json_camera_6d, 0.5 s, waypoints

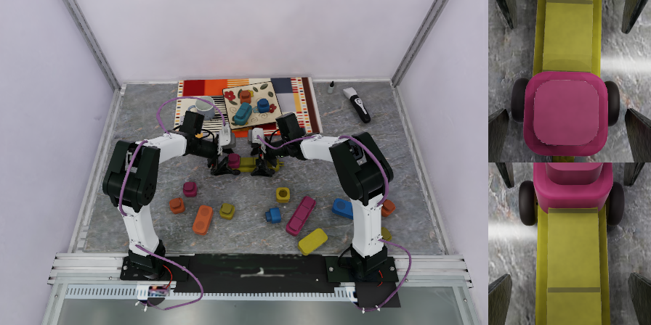R 30 2 1057, -86 25 43, -1 -87 49, 77. L -42 -4 1049, 87 22 44, 4 86 -50, 75. Camera 951, -3 -49 -87
{"right": {"position": [0.030, 0.002, 1.057], "rotation": [-0.504, -0.421, -0.754, -0.008, -0.871, 0.492], "gripper": 0.077}, "left": {"position": [-0.042, -0.004, 1.049], "rotation": [0.485, -0.456, -0.746, 0.038, 0.863, -0.503], "gripper": 0.075}}

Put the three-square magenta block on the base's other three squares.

{"right": {"position": [0.030, -0.007, 1.038], "rotation": [-0.496, -0.421, -0.759, -0.007, -0.873, 0.489], "gripper": 0.077}, "left": {"position": [-0.039, -0.018, 1.022], "rotation": [0.449, -0.435, -0.781, 0.012, 0.876, -0.482], "gripper": 0.075}}
